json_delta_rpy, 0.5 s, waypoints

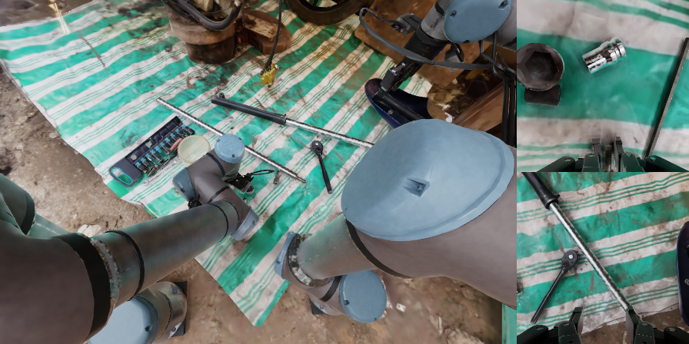R 519 -459 325, 0 0 -100, 44 -90 0, 48. L 367 70 4, 2 16 -99, -74 66 9, 18. Camera 82 11 766, 41 -11 -91, -11 -99 7

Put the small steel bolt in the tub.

{"right": {"position": {"x": 0.1, "y": 0.1, "z": 0.0}, "grip": 0.55}, "left": {"position": {"x": -1.3, "y": 0.4, "z": 3.5}, "rotation": {"roll": 0.2, "pitch": 0.2, "yaw": 0.0}, "grip": 0.00}}
